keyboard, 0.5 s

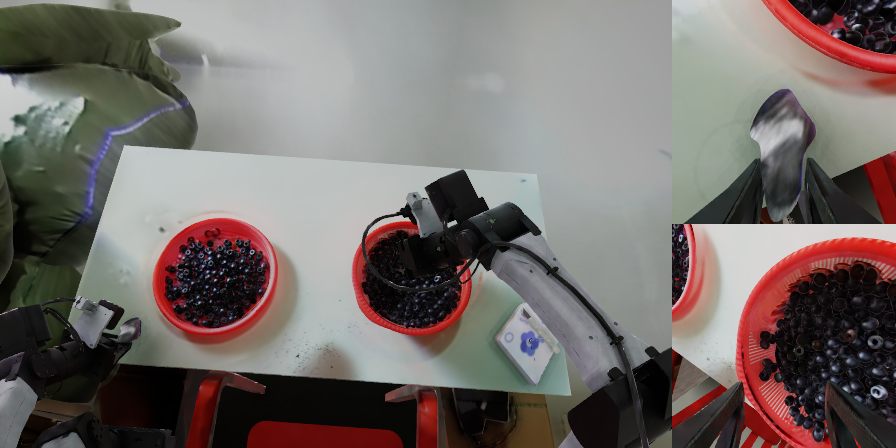R 138 746 278, -41 91 11, 87 35 35, 55. L -413 866 155, 26 88 40, 92 -10 -39, 31. Camera 909, 1 90 43, 100 -1 0

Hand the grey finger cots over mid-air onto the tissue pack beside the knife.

R> a23 w3 i9 q10 j7 L> d44 r31 w4 e17 x13
